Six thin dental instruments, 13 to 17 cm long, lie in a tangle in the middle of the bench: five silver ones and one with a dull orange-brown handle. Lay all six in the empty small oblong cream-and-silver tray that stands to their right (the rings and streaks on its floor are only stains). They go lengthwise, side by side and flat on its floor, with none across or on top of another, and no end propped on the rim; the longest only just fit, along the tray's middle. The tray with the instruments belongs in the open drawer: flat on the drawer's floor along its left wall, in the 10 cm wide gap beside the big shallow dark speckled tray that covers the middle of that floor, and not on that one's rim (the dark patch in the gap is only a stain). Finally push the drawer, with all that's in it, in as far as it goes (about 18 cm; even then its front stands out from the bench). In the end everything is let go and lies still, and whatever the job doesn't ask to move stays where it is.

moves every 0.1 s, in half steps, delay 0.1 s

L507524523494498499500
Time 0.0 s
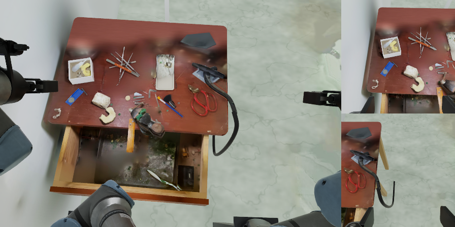C568 R599649322501587549600501497088 L415649330501587550600500498088

L517550546490496499500
L529590584482494498500
L539622613476490497500
L547644634472488499500
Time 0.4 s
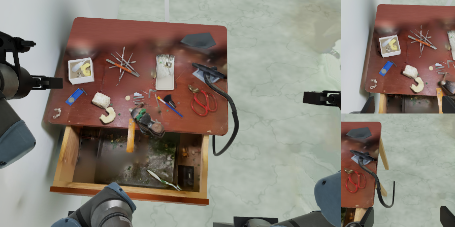C568 R599649322501587549600501497088 L416654335501588547600500499088

L554658647468488498500
L557666651466488498500
L559670656466488498500
L559670658466488498500
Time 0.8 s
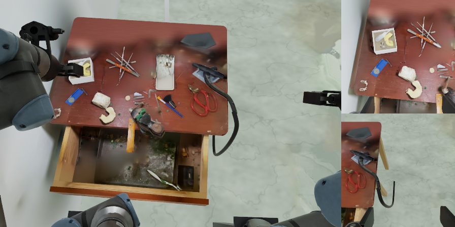C568 R599649322501587549600501497088 L422672351500594535600499504088

L559670658466488498500
L559670658466486498500
L559670658466486498500
L559672658466486498500
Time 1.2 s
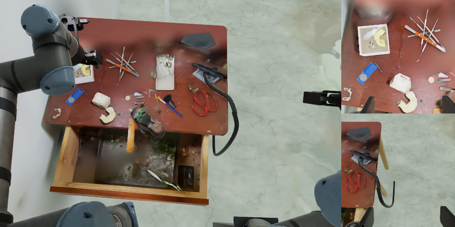C568 R599649322501587549600501497088 L429692370500598521600498509088

L559672658466488498500
L552656641470488499500
L548642626472490499500
L534602588480492500500
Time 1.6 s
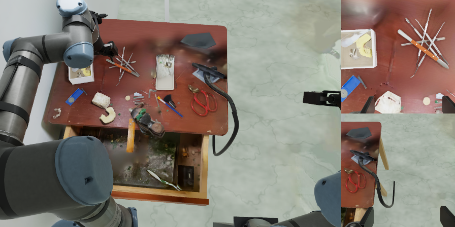C568 R599649322501587549600501497088 L435712389500600507599499515088

L522568557488496501500
L512538532494498499500
L506520517
L503510508
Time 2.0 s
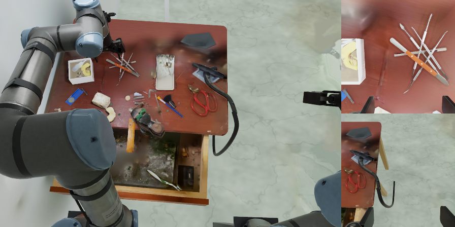C568 R599649322501587549600501497088 L438722397500600501599500517088

L502504504
hold
hold
hold
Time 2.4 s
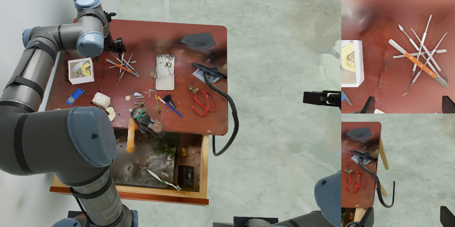C568 R599649322501587549600501497088 L439723398500600501599500517088

hold
L506514501500480502460
L512528503500460502460
L521550508500430502460
L529568509500406500490
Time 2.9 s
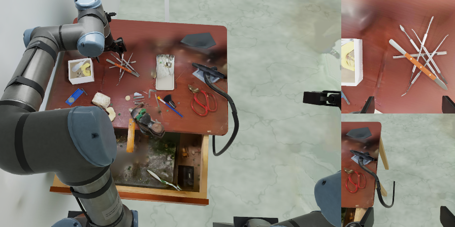C568 R599649322501587549600501497088 L439724398500600501597500524083

L535582512500388500460
L537590512500378500460
L535584512500384500474
L533578512500394500474
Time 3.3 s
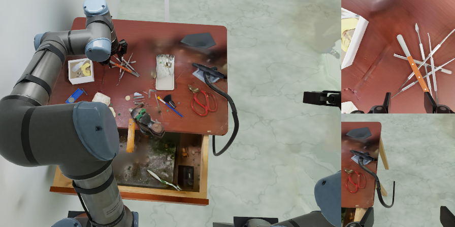C568 R599649322501587549600501497088 L443732400500600501578500562045

L523556507500424500480
L516538504500450502493
L508522501500472502500
L504512500500486502500
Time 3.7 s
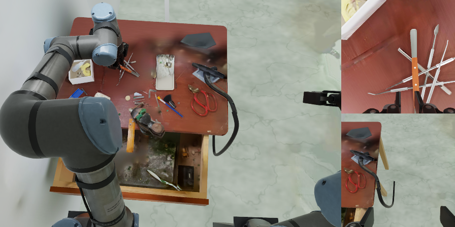C568 R599649322501587549600501497088 L446740401499600501552500586022

L502506498500494500500
L500504498
hold
hold
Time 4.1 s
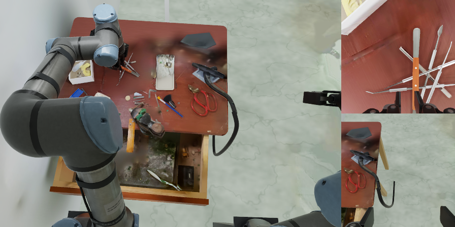C568 R599649322501587549600501497088 L447741401499600501548500588022

hold
hold
hold
hold
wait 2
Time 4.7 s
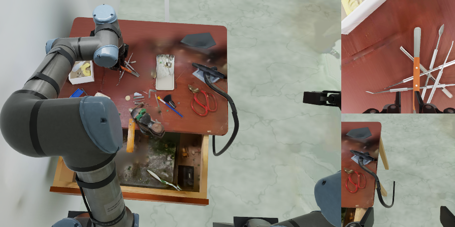C568 R599649322501587549600501497088 L447741401499600500548500588022

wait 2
L482508520
L463518540
L449528555
L443540560
L452546549
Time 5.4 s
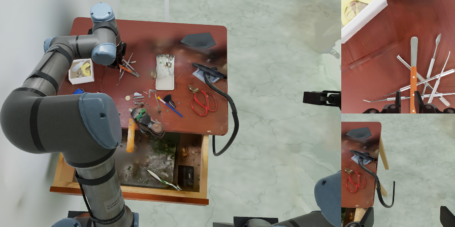C568 R599649322501587549600501497088 L443742404499600501548500588022

L466548534
L480538520
L489528511
L495516506
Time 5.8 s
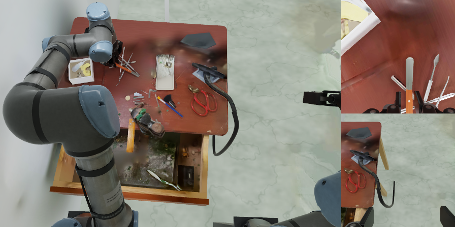C568 R599649322501587549600501497088 L439747409499600501548500588022

L498510504
L498506502
L500504502
L500504502500500500479
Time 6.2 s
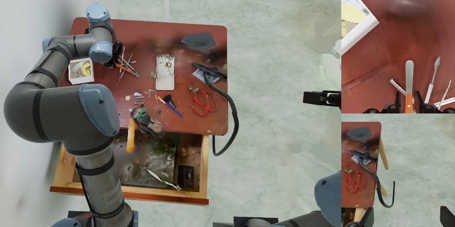C568 R599649322501587549600501497088 L438748409499600501548500588022

L500502502500500500479
L500502500500500500479
hold
L500500500500500500489
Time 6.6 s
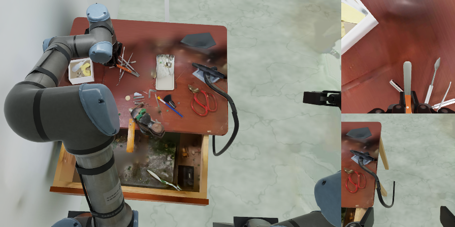C568 R599649322501587549600501497088 L438749410499600501548500588011

L500500500500500500491
L500500498500500500491
L500500498500500500491
hold
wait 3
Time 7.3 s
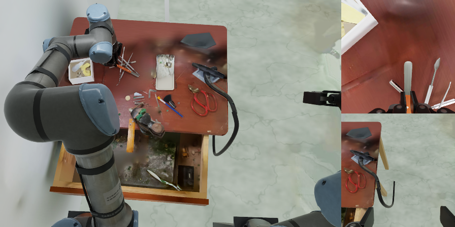C568 R599649322501587549600501497088 L438749410499600501548500588010

L500478500500504500491
L500458500500508500491
L527426495500530500491
L551398494500552500491
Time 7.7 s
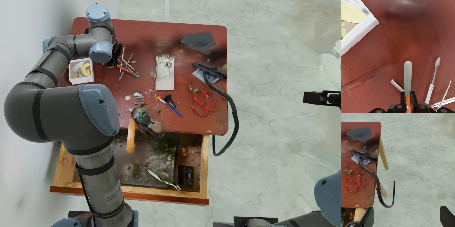C568 R599649322501587549600501497088 L438748409499600500549500587010

L598392485500574500491
L637390477500590500491
L666396473500598500491
L685398469500602500491
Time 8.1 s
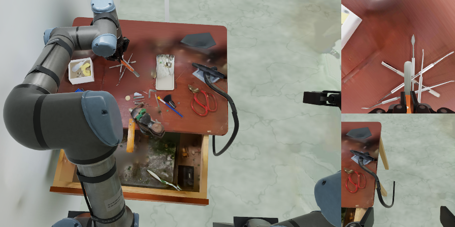C568 R599649322501587549600501497088 L448736408499600500571500571010

L674410472500594500491
L658420474500584500491
L613442481500560500491
L574460486500540500491
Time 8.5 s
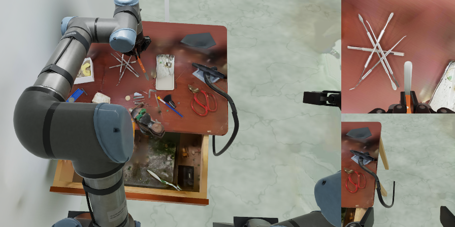C568 R599649322501587549600501497088 L468726405500600500592500538010

L541476493500522500491
L521486496500512500491
L510490499
L506492501
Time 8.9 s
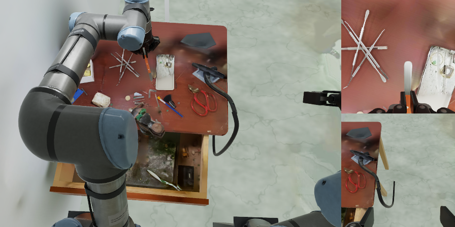C568 R599649322501587549600501497088 L475723403500600500596500526010

L504494500
L502496500
hold
hold
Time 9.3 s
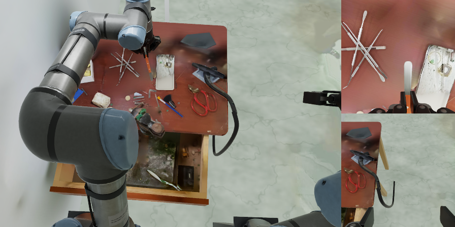C568 R599649322501587549600501497088 L476722403500600500597500525010

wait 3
L517530510500508500491
L538558518500516500491
L567604532500532500491
L594640541500544500491
L592648541500544500491
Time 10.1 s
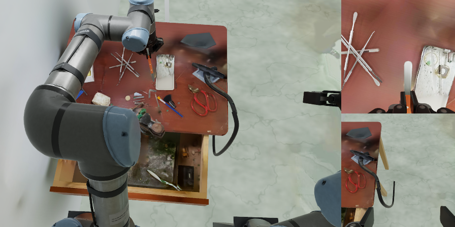C568 R599649322501587549600501497088 L479727405500600500598500519010

L584646536500540500491
L560622525500528500491
L538600516500518500491
L521568508500510500491
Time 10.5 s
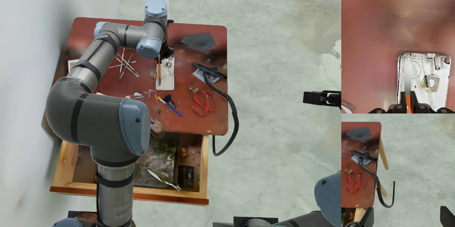C568 R599649322501587549600501497088 L489744410500600501600500503010

L512544503
L506526501
L504516498
L502510498
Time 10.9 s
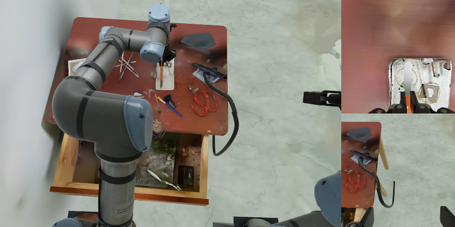C568 R599649322501587549600501497088 L491749411500600501600500500010

L502508498
L500504498
hold
hold
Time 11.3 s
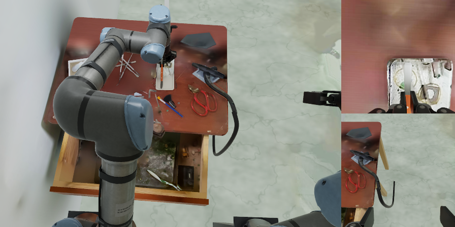C568 R599649322501587549600501497088 L491751410500600501600500500010

hold
L500498500
L500496500
L500496500500500500514
L500496500498500500507
L500496500498500500507
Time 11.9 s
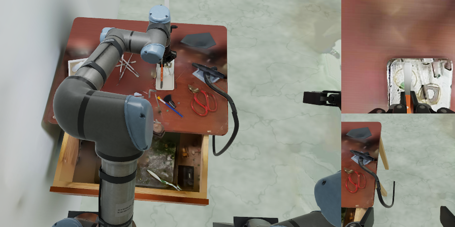C568 R599649322501587549600501497088 L491751410500600501600500500010

L500496500500500500507
hold
hold
hold
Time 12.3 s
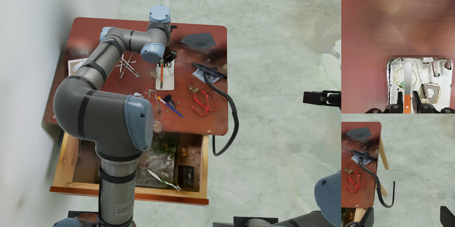C568 R599649322501587549600501497088 L491751410500600500600500500017

hold
hold
hold
hold
hold
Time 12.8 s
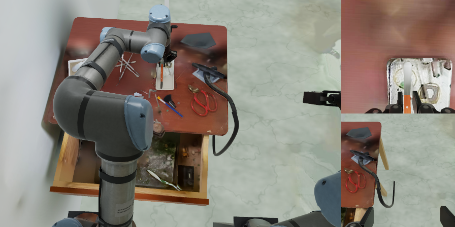C568 R599649322501587549600501497088 L491750410500600501600500500017

hold
L498472500500492500500
L500444500502484500500
L466426502506458503500
L433414504511436505500
L384434507515418506500
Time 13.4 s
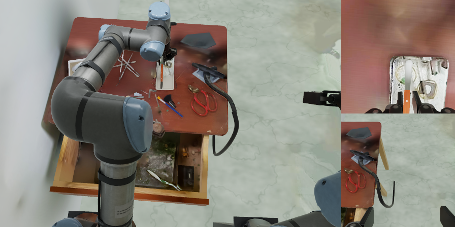C568 R599649322501587549600501497088 L490745410499600502600500507017

L344460506517408508500
L318480507519404508500
L302494508519402508500
L316500505517412508500
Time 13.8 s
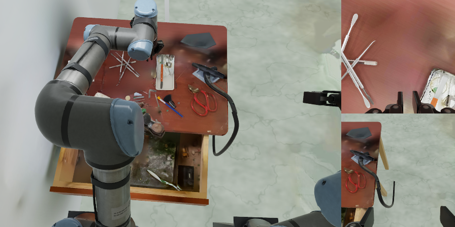C568 R599649322501587549600501497088 L474739411495600507591502542017

L334504505515422506500
L381504503510446503500
L423504501506466503500
L458502501504482500500
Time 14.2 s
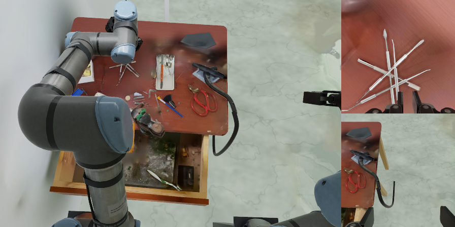C568 R599649322501587549600501497088 L455739412489599511573500569017

L478502499502490500500
L490500501
L494500499
hold
